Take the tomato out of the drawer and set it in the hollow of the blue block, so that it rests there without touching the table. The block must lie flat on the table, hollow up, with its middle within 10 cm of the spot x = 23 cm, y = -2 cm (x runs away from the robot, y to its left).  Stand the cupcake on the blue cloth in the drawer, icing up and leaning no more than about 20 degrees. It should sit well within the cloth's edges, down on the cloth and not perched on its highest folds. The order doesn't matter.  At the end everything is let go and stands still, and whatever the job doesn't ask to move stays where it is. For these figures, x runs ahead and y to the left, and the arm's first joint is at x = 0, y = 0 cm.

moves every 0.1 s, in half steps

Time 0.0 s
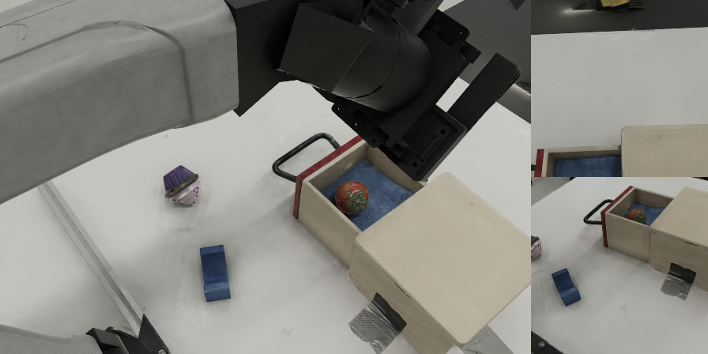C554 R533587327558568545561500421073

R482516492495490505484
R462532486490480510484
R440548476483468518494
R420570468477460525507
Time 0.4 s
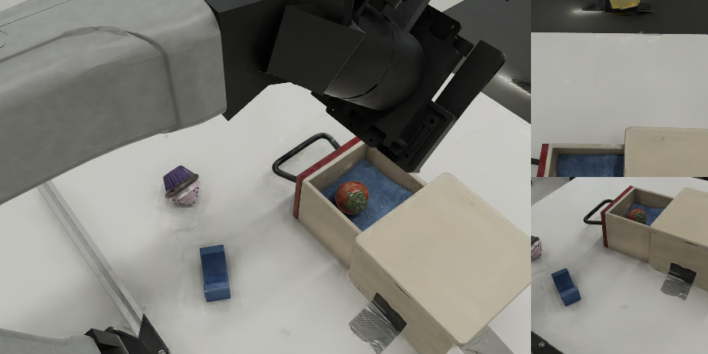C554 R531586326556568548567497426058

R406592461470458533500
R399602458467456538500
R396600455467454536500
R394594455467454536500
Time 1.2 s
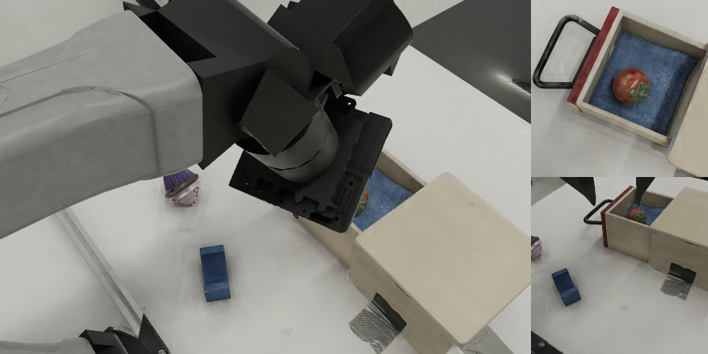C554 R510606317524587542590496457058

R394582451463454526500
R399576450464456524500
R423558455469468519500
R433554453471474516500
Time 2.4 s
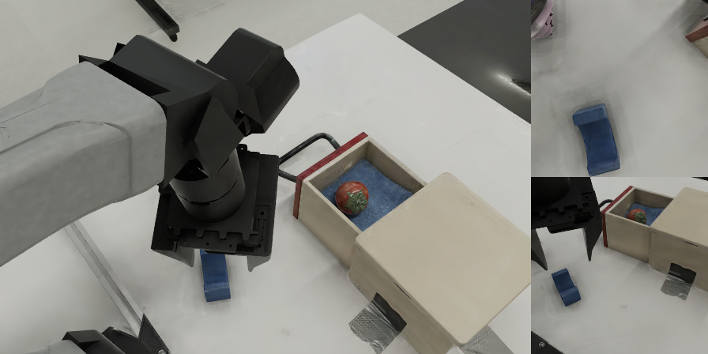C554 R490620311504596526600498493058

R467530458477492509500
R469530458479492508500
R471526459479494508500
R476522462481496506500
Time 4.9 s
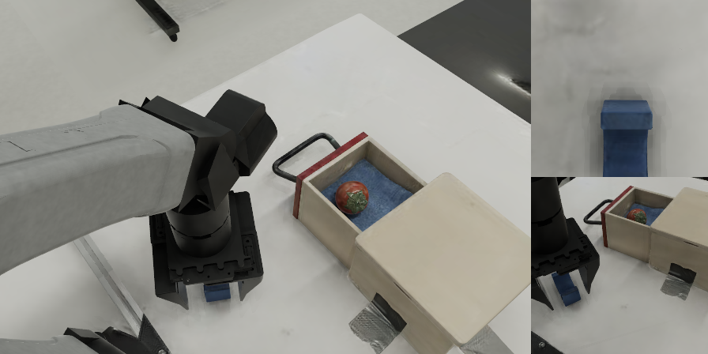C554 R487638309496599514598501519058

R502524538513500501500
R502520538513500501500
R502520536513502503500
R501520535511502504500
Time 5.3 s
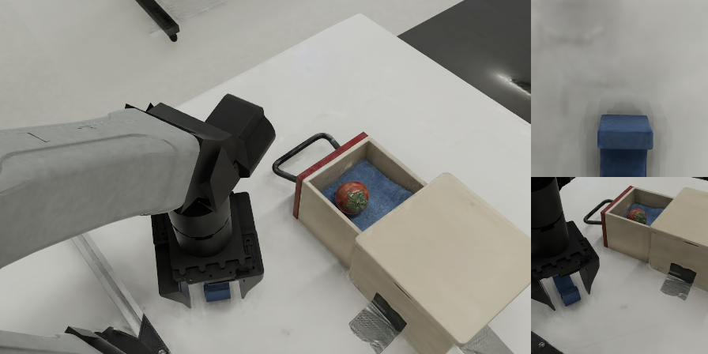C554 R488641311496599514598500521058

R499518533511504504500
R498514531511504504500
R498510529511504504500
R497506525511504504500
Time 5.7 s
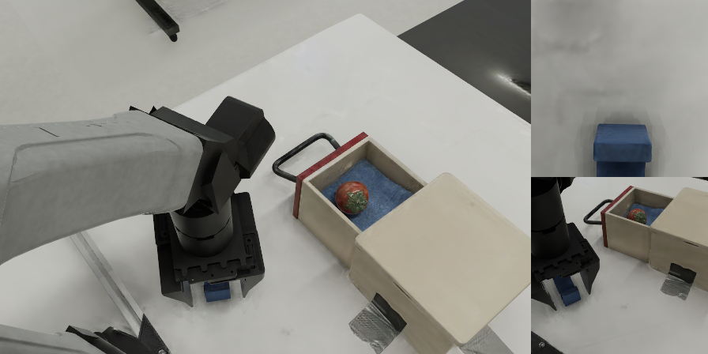C554 R488642312497599515598500521058

R497506525509504504500
R497506523509504504500
R497506523509504504500
R498504519509504504500
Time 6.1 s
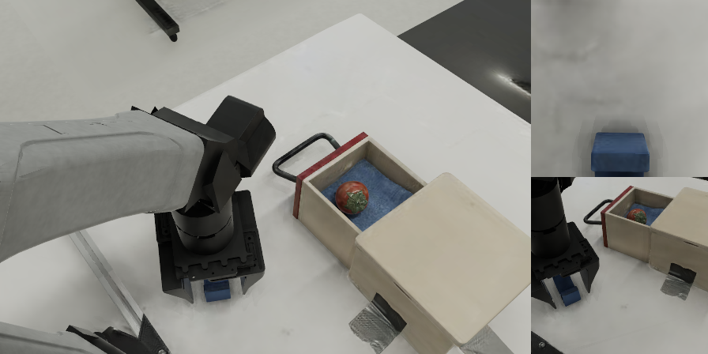C554 R488643313496598517598500520058

R497502515507502503500
R497500507502502502460
R498500502500502502460
R500500498500500500472
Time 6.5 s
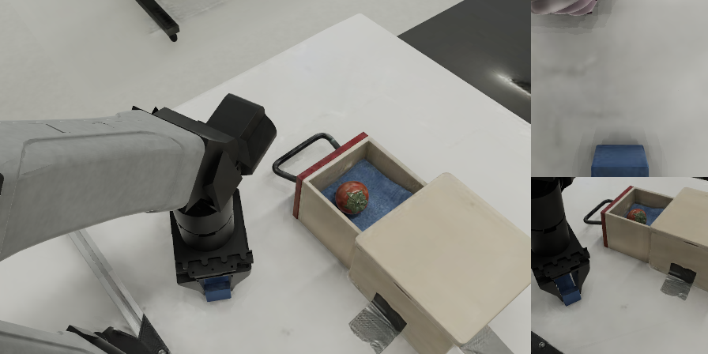C554 R487643315495598520598501519027

R502500498500500500490
R502500498500498500490
R502500498500498500490
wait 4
R503478495500506500490
R507454494500512500490
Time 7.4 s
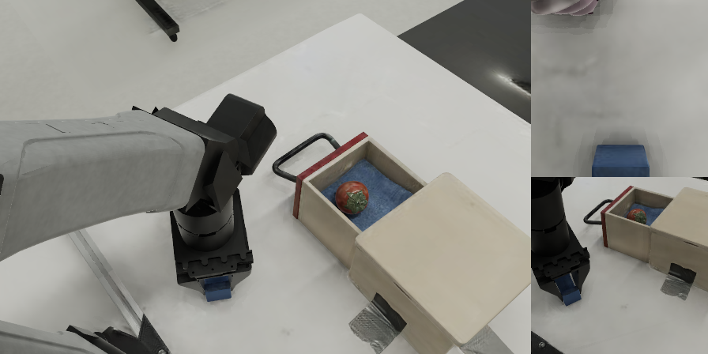C554 R487643315495598520598501519026

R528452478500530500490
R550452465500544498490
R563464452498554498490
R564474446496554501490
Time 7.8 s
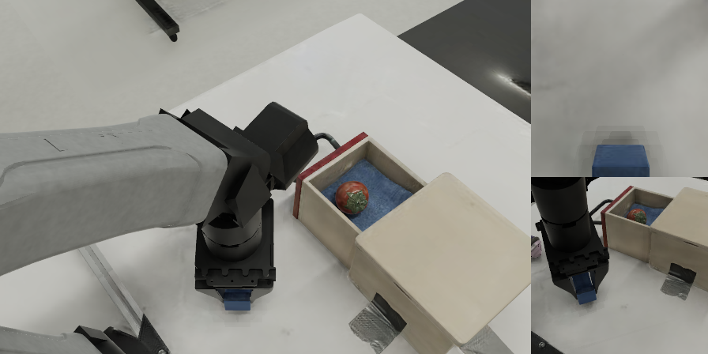C554 R495639309499598521600501497026

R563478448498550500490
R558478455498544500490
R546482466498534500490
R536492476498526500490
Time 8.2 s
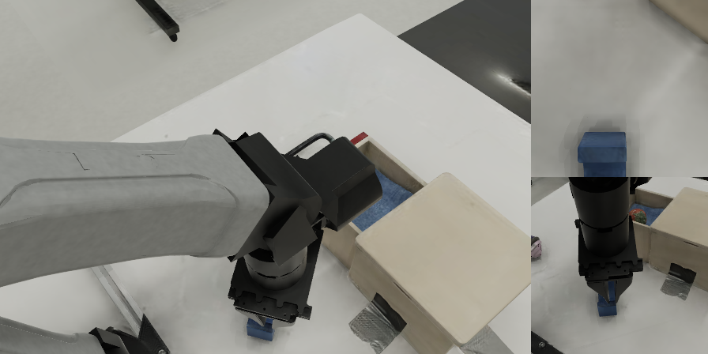C554 R504638302505598521596501474013

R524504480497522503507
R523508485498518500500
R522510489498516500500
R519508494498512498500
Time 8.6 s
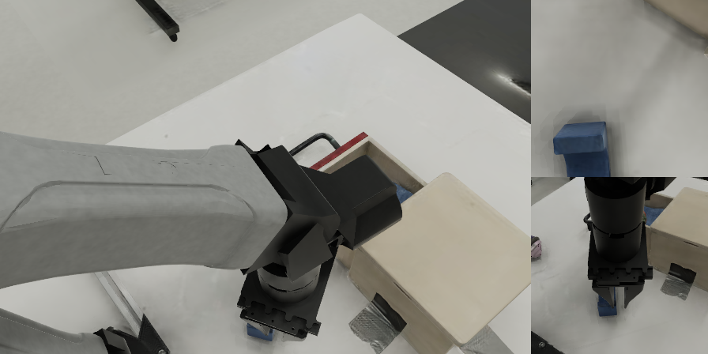C554 R505638300504598521594503467016

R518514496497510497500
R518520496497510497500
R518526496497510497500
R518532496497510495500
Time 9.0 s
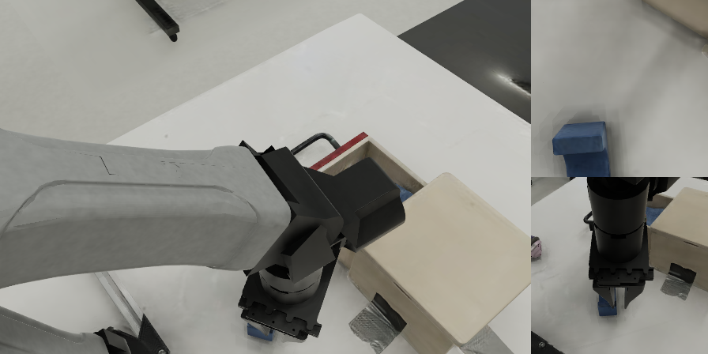C554 R505638300504598521594504466016

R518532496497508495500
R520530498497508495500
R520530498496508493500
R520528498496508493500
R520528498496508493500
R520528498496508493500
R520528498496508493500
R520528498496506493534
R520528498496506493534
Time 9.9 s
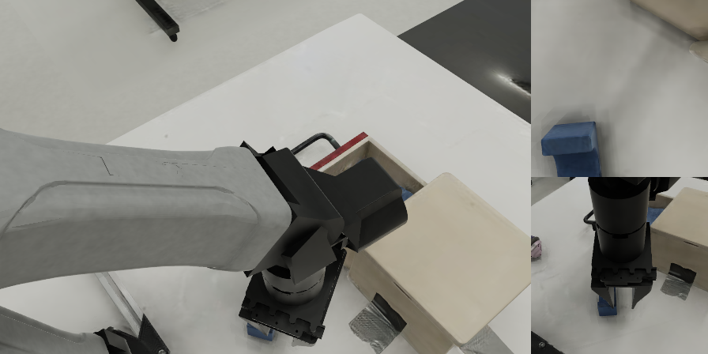C554 R508638299508598519593500464038

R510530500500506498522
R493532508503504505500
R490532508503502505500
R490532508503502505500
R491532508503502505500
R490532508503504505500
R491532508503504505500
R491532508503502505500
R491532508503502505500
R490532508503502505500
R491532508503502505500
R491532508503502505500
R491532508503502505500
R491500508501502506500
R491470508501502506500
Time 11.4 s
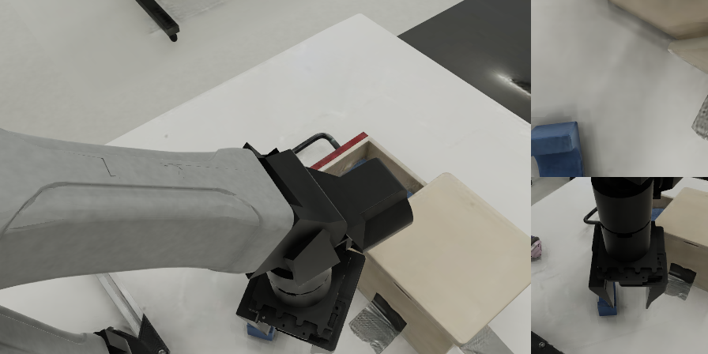C554 R509638298510598518593498463050

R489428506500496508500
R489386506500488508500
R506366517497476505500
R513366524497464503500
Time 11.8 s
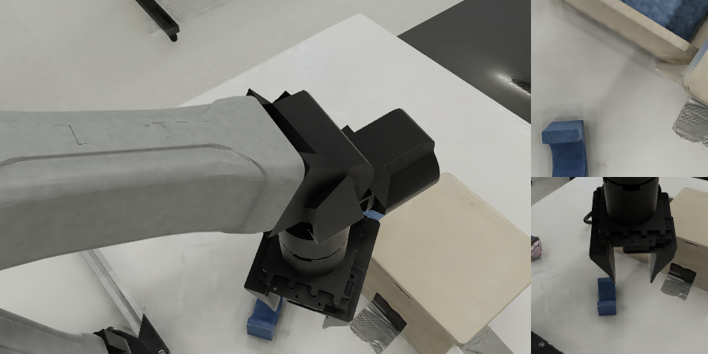C554 R512624302509597521595498469050

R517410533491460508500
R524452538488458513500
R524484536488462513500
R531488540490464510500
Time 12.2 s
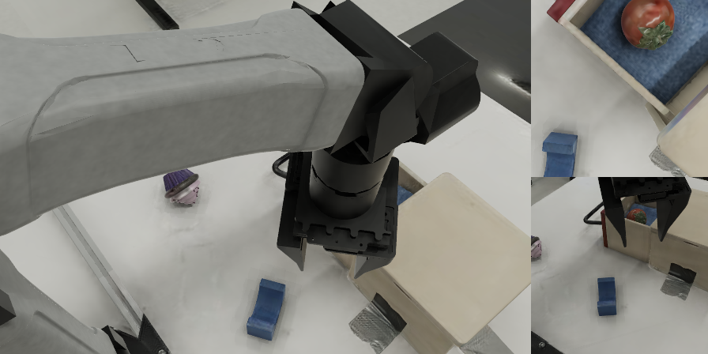C554 R518617309502598519599500488050

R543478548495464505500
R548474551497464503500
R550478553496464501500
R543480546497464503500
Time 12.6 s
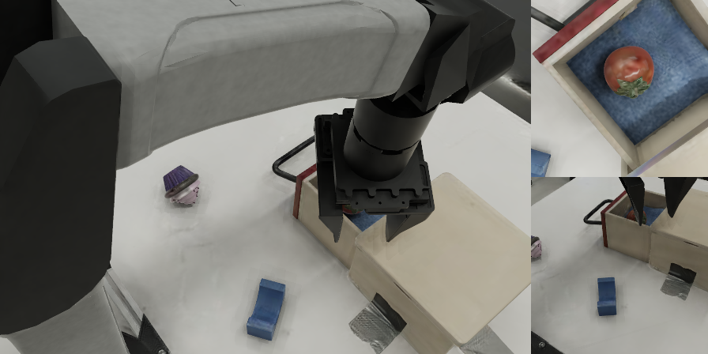C554 R528615318499598519600500505050

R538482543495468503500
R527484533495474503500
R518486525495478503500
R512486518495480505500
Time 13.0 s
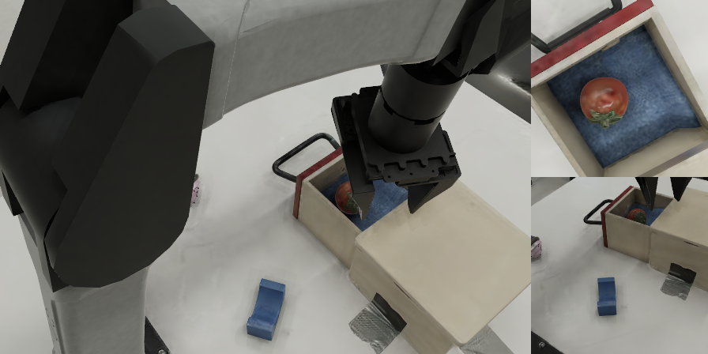C554 R534614324497598518598499518050

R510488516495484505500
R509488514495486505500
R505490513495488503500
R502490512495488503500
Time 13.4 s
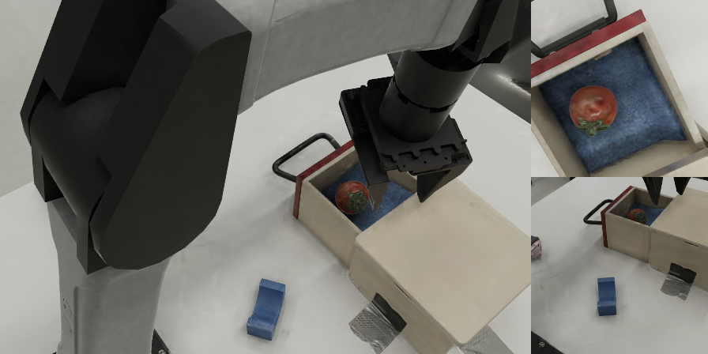C554 R537614327496598518597500524050

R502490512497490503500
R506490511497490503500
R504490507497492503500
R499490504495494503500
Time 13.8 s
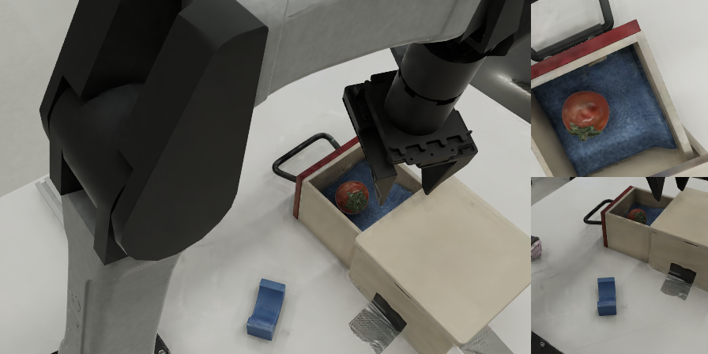C554 R538613329496598518596499528050

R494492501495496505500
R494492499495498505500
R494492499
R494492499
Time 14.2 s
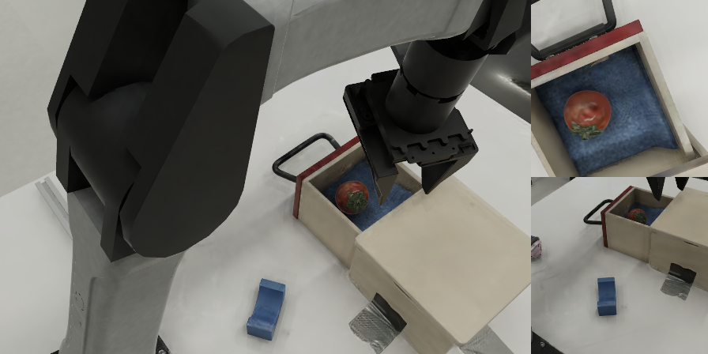C554 R538613329494598517596501528050

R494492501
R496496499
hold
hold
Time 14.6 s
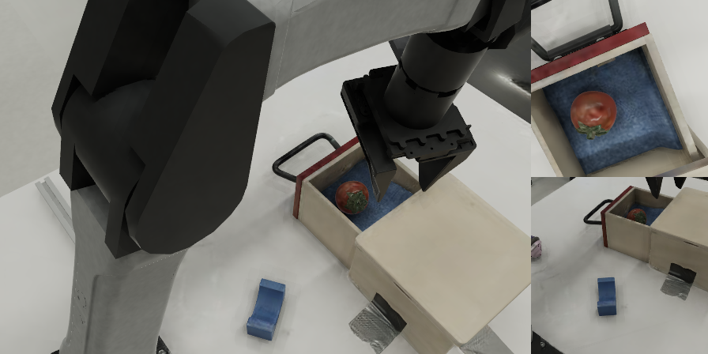C554 R537612329493599516596503529050

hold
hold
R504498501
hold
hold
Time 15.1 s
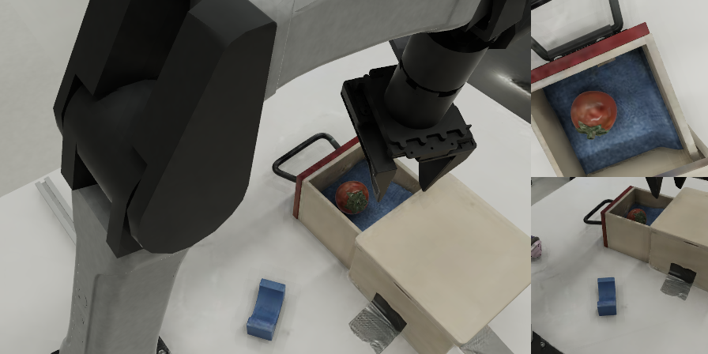C554 R537612329493599515596503529050

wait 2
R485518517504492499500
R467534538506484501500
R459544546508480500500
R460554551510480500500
